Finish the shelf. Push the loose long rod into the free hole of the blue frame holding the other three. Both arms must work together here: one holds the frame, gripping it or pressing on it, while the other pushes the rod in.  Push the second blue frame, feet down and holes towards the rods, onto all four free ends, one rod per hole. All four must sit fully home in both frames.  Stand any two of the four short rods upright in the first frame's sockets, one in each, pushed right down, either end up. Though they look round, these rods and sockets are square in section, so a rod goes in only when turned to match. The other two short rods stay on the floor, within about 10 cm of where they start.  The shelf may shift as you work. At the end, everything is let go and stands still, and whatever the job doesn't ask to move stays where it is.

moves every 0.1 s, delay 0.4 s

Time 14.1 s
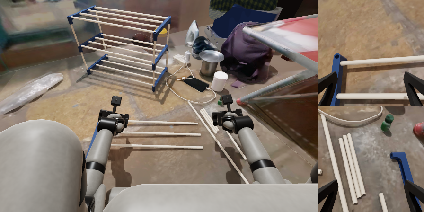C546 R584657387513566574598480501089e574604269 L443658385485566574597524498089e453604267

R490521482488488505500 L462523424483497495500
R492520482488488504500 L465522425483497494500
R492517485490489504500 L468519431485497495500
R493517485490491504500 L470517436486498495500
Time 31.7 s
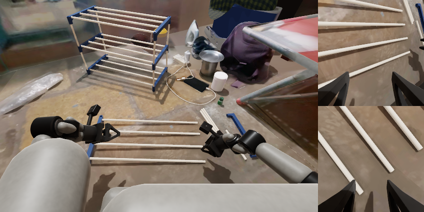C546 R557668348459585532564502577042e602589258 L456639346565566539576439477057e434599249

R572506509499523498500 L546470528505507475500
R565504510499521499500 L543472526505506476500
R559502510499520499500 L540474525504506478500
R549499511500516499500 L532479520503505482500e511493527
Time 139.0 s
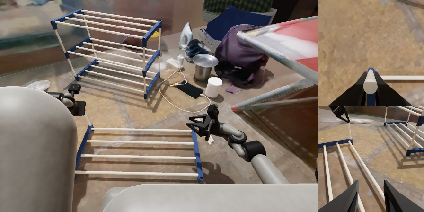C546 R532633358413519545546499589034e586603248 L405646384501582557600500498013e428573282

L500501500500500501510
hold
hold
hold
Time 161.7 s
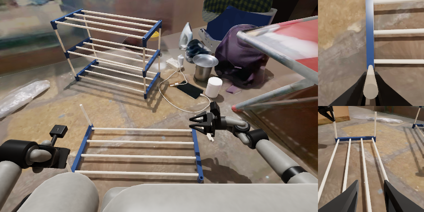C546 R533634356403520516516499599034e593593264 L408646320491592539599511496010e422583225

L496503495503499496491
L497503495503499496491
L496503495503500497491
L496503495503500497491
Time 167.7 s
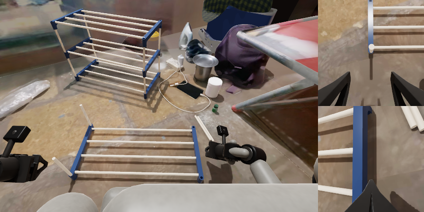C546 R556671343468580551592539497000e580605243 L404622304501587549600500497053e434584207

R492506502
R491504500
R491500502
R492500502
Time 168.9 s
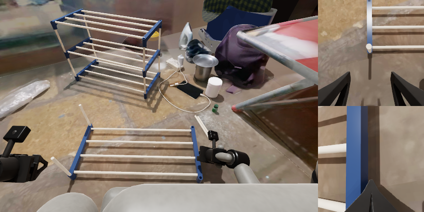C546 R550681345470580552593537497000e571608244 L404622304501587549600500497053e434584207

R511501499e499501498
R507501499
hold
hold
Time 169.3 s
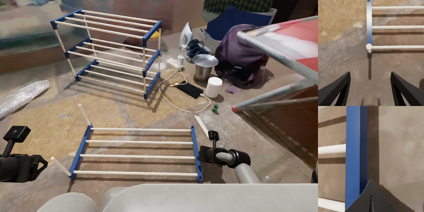C546 R551681345469580552592538497000e571608244 L404622304501587549600500497053e434584207

hold
R498501499
hold
R505487491500500500540
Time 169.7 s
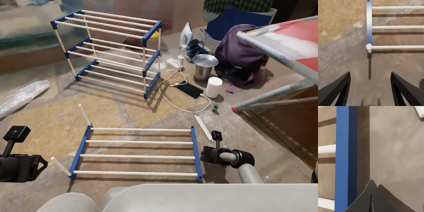C546 R554681344469580551593538497000e571608243 L404622304501587549600500497053e434584207

R510473483500500500540
R516467478500501500532
R516471475499501499511
R510481480
R506489487
R504496494
R503499497e496502498
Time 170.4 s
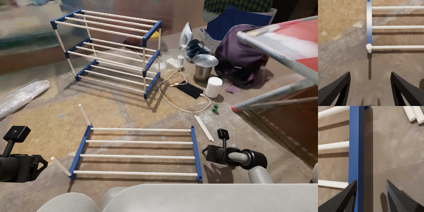C546 R557669339468579552592539497039e572608236 L404622304501587549600500497053e434584207

Re495502500
hold
hold
hold
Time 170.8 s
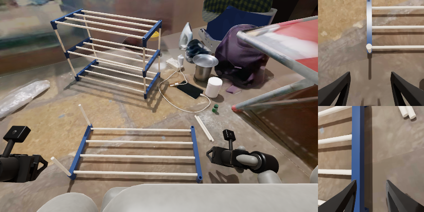C546 R559664334469580552592538497039e573608231 L404622304501587549600500497053e434584207

hold
hold
hold
hold
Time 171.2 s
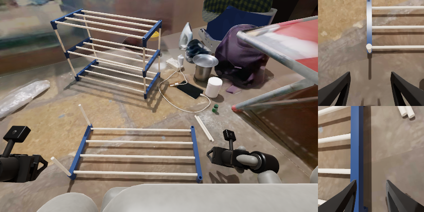C546 R559664334469580551592538497039e572608231 L404622304501587549600500497053e434584207

hold
hold
hold
hold
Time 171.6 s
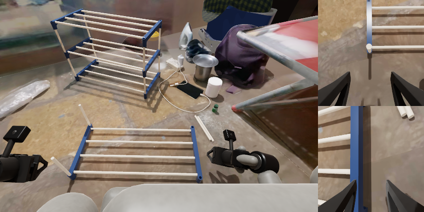C546 R560664334469580551593538497039e572608231 L404622304501587549600500497053e434584207

hold
hold
hold
hold
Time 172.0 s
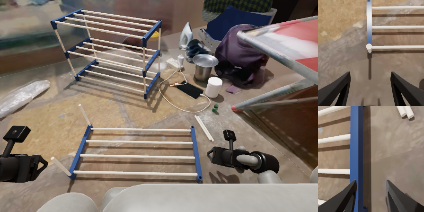C546 R560664334469580552593538497039e572608231 L404622304501587549600500497053e434584207

done
